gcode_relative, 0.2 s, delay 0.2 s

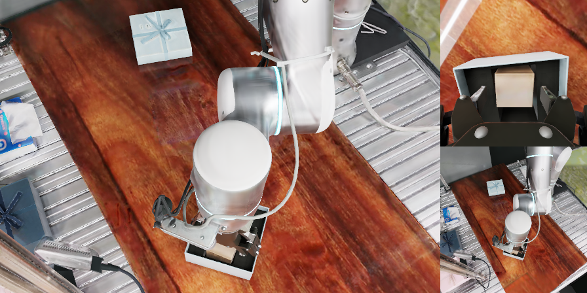R 492 349 73, 0 1 -100, 64 -77 0, 74. Camera 630 549 998, -23 -39 -89, -89 46 2

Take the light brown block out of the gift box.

G91 G1 X0.0 Y0.5 Z-2.3 A0.1 B-0.1 C0.1 S40.1
